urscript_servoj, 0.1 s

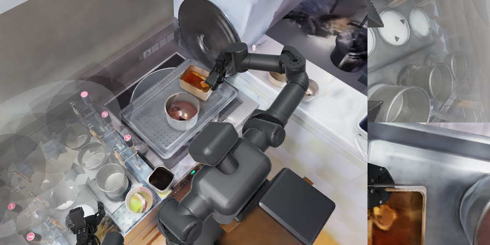R joints 29 -100 -16 -103 -8 3 65, 423 -443 133, 9 5 -99, 97 22 10, 4. L joints 21 24 44 -133 2 54 -63, 380 439 155, 77 -29 -57, -39 -92 -5, 108. Camera -102 314 1331, 35 -35 -87, -71 -71 0
servoj([0.5084, -1.7380, -0.2797, -1.7994, -0.1405, 0.0575, 1.1397]) # right
rq_move(245) # right
servoj([0.3597, 0.4234, 0.7714, -2.3298, 0.0359, 0.9386, -1.1025]) # left
rq_move(0) # left

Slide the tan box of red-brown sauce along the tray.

servoj([0.5025, -1.7353, -0.2803, -1.7997, -0.1382, 0.0575, 1.1399]) # right
rq_move(255) # right
